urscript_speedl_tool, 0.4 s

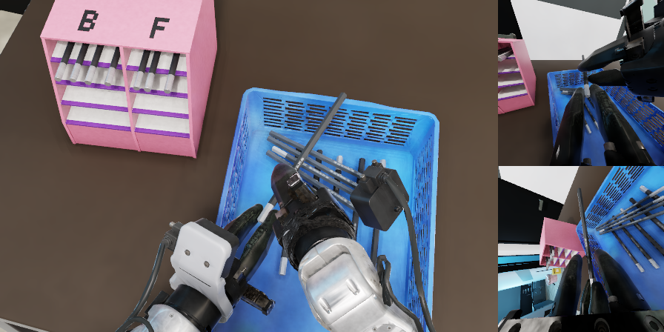R 43 575 273, -20 54 82, 59 73 -34, 19. L 13 583 237, 55 13 82, 83 -17 -53, 6. Camera 730, 0 89 45, 100 0 0

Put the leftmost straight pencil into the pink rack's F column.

speedl(in_tool([0.019, 0.001, -0.050, -0.09, -0.09, -0.15]), a=5) # right
rq_move(187) # right
speedl(in_tool([-0.022, -0.043, -0.063, 0.20, 0.02, 0.03]), a=5) # left
rq_move(255) # left
